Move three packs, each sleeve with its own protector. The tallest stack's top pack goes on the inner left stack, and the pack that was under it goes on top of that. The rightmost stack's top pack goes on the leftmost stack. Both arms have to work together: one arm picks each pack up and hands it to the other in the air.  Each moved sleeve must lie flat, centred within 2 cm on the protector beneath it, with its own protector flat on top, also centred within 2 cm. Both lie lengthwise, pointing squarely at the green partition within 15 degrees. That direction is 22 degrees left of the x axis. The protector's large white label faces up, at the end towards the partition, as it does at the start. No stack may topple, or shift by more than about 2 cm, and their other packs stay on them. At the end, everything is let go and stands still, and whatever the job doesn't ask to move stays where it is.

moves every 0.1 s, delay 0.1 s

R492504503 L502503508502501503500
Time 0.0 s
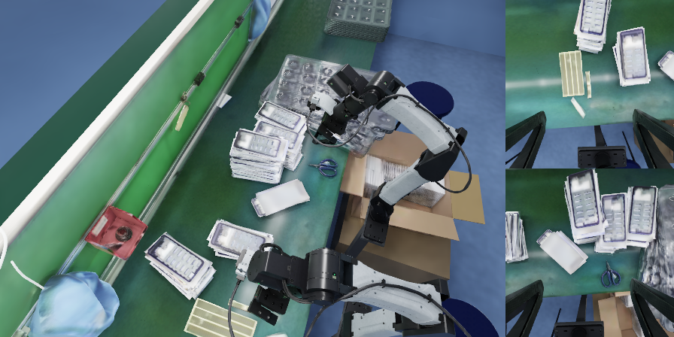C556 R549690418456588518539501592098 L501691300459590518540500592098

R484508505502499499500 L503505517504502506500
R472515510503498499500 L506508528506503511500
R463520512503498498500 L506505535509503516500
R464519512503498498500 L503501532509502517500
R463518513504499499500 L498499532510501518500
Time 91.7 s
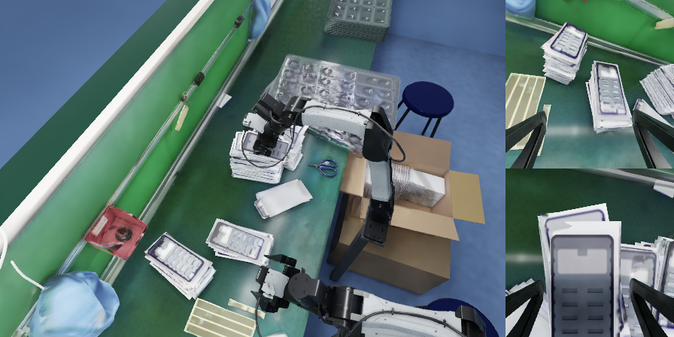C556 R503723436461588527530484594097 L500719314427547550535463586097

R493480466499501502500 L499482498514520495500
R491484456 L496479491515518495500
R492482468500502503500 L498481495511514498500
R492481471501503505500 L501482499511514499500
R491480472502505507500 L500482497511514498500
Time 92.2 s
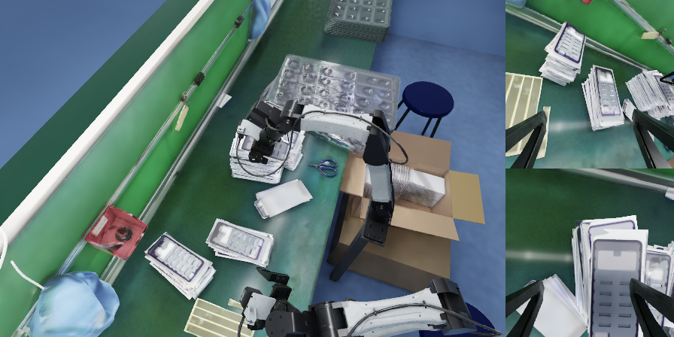C556 R499720422461589524527486595097 L496716307438545565540447575097

R489480466502505508500 L495482490512512497500
R490480470502503508500 L496484492509510498500
R490481470501503509500 L503488501507509500500
R489481471502505509500 L507490506505507501500
R487481465502505510500 L505491505504505501500
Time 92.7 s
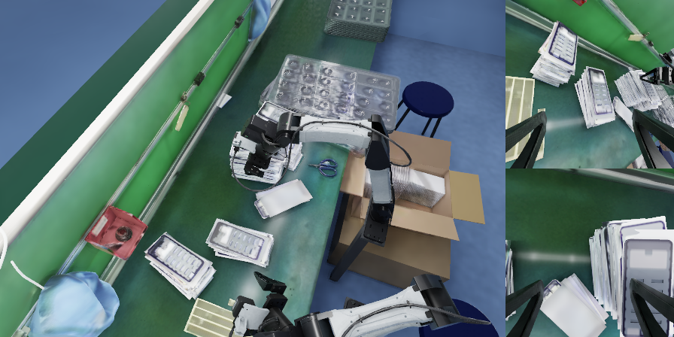C556 R496720410460589524528487595097 L494713304446541573544439566097

R488481470502504509500 L503492503503504501500
R488482470501504509500 L502492502503503501500
R488483472501505509500 L501492501502502501500
R485484467501505509500 L500495501
R486484472501504509500 L500498501
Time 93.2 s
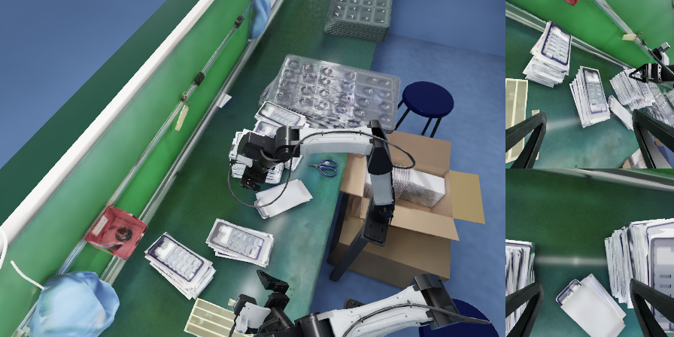C556 R493720396458587524529488595097 L495711304448538576547438563097

R483485471501504509500
R482488471501505509500
R479490465501505509500
R483491471501504507500
R482491471500504507500
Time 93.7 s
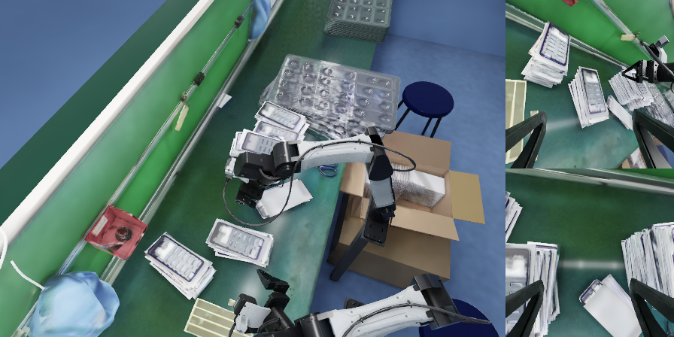C556 R488719381453585524530489595097 L495710305448538577547438562097

R483490471500505507500
R482490465501505507500
R487492470501503506500
R487495470501504506500
R487497472501505505500
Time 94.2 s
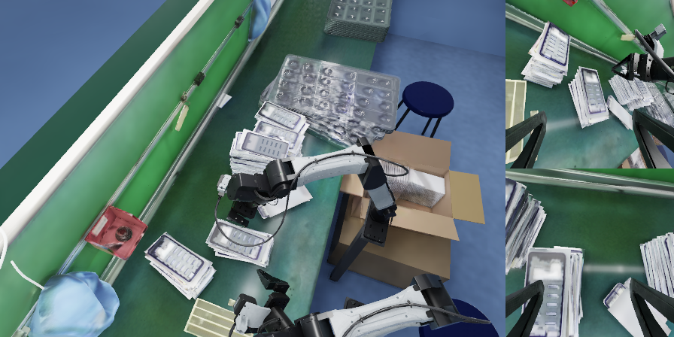C556 R483719368450583524531492595097 L495710305448538577547438562097

R482497466501505507500
R486498472501504505500
R487509478501503504500
R485514487501504504500
R482517490501504505500
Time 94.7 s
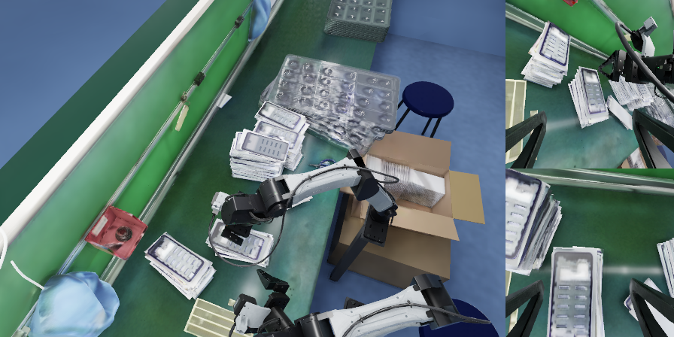C556 R479723356449582524532492594097 L495710305448538577547437562097

R481516489501503506500
R482512490500503506500
R484508493500502506500
R486506496500502506500
R487505497501502506500
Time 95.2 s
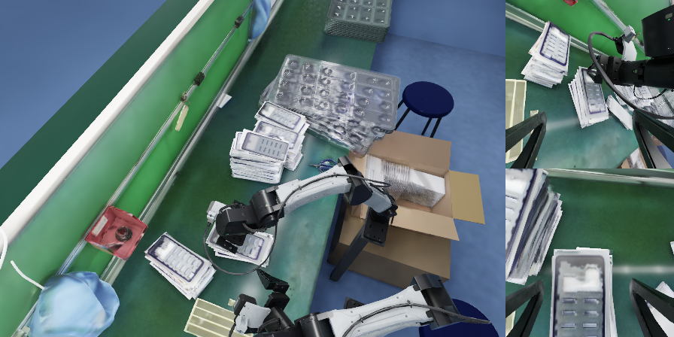C556 R475731353449582525533493594097 L495710305448538577547437563097

R489506498501502505500
R490507498501502504500
R491509499501502503500
R491509499502502503500
R492508499502502503500
